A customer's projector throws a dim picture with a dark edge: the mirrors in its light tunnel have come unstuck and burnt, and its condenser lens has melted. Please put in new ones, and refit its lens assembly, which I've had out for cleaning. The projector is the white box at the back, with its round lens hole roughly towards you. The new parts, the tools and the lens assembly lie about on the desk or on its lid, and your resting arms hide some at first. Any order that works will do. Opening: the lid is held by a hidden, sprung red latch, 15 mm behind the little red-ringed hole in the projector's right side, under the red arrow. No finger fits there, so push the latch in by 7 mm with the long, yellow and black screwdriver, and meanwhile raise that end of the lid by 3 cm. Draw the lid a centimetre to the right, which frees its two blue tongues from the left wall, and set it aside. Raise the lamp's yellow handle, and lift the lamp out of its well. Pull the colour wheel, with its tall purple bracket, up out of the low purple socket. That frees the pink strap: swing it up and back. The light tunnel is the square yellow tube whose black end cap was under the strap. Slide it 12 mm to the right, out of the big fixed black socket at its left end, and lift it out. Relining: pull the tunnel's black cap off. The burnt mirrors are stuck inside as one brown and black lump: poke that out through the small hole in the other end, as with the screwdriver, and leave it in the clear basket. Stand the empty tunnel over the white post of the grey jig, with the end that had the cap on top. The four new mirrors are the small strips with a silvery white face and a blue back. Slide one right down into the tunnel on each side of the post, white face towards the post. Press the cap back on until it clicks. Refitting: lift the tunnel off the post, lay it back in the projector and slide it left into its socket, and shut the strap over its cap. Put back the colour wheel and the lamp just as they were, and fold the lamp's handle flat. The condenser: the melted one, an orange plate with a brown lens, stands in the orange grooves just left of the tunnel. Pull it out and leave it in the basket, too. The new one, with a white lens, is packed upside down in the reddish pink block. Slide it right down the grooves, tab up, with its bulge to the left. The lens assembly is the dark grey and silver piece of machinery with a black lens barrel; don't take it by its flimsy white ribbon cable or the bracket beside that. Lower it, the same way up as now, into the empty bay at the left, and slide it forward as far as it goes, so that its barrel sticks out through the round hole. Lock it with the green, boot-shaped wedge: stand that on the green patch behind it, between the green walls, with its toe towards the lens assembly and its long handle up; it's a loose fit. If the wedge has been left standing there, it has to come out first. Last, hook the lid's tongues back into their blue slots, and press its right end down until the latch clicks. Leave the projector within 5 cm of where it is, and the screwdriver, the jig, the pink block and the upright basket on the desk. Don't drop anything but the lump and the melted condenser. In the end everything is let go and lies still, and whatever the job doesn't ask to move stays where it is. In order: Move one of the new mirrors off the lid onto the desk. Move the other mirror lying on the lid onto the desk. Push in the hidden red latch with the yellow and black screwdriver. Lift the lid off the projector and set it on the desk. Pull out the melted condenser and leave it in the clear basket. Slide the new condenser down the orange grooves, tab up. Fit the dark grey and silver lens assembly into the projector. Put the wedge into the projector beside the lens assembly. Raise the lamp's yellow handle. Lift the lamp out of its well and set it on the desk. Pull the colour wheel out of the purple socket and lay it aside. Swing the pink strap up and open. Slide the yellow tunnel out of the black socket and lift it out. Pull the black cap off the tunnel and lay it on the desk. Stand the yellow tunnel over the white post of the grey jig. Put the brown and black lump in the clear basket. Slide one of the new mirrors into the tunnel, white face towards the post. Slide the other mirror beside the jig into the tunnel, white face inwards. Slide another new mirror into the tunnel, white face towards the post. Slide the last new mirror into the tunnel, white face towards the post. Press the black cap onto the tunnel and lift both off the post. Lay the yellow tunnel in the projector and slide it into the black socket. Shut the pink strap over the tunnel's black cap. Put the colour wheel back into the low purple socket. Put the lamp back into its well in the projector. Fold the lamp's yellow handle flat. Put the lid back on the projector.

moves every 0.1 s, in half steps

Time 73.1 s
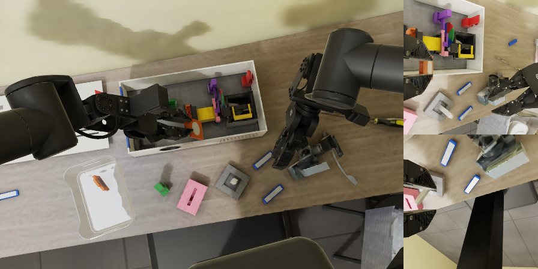C581 R545713263477575438486434426033e607612272 L491704287566575502513492401022e410594242

R537512495528474482500 L503504532503502538490
R537512493526474484500 L501504530503500538490
R537512493526476484500 L503504532503500538490
R537512495528476482500 L503504534503500538490
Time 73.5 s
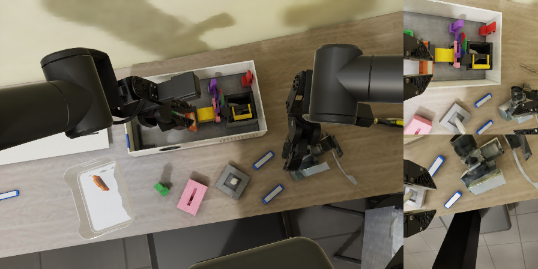C581 R553716263496588452493452413033e606608272 L491706292543590503515496401022e425584249

R537512495528474482500 L503506534501500538490
R535510493526474482500 L501506534501500538490e577496531
R535510493526474484500 L502528524501500528490e541528530
R533510495526474484500 L511548513501500512490
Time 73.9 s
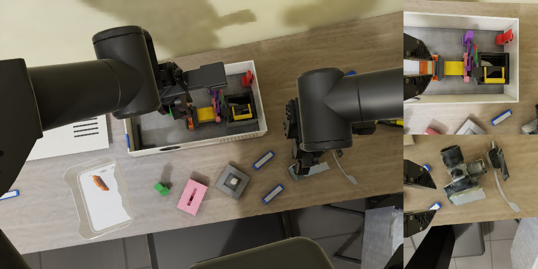C581 R559718263512594469503468405033e604606274 L490708298523597504516500401022e437583254

R521506494515484489500e473482510 L506540499
R521508492515484489500e467482513 L502516498
R534510501523480486500 L498504502e478522502
R525506494513484489500 Le474526502
